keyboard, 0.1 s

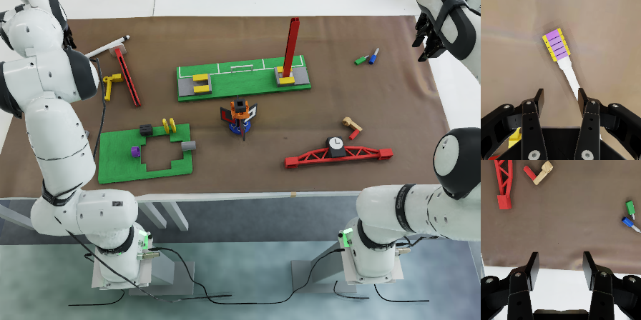R 515 771 701, 0 100 0, -9 0 100, 53. L -642 1005 918, -5 99 10, -18 -11 98, 50. Camera 1089, -1 91 42, 100 1 0

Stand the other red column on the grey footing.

L> d16 s1 i1 e7 j2 x8
